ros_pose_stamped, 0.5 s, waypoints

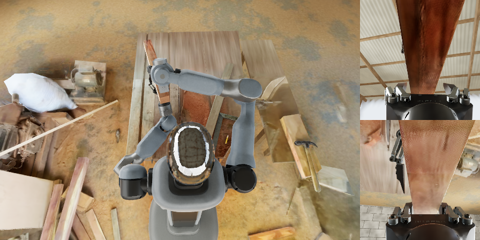R 601 139 424, 76 19 -62, -24 97 0, 48. L 589 132 398, 73 18 66, 23 -97 0, 76. Camera -161 38 1205, 48 -2 -88, -4 -100 1
right_pose: {position: {x: 0.6006, y: 0.1393, z: 0.4243}, orientation: {x: -0.108, y: 0.894, z: 0.054, w: 0.432}}
right_gripper: {position: 0.0475}
left_pose: {position: {x: 0.5890, y: 0.1317, z: 0.3983}, orientation: {x: -0.412, y: -0.051, z: -0.904, w: 0.107}}
left_gripper: {position: 0.0760}

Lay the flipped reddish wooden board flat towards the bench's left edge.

right_pose: {position: {x: 0.6009, y: 0.1390, z: 0.4243}, orientation: {x: -0.108, y: 0.893, z: 0.054, w: 0.433}}
right_gripper: {position: 0.0035}
left_pose: {position: {x: 0.5886, y: 0.1340, z: 0.3997}, orientation: {x: -0.412, y: -0.051, z: -0.904, w: 0.108}}
left_gripper: {position: 0.0037}
